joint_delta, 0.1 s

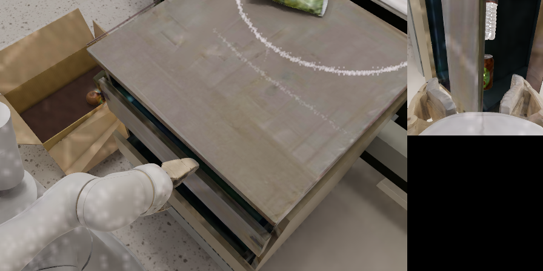R joints -26 -33 61 144 7 20 -57, 283 -119 -65, 66 1 -75, 75 0 66, 99. Camera 105 -381 670, 35 37 -86, 73 -69 0

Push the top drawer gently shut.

R500499499504502501498501
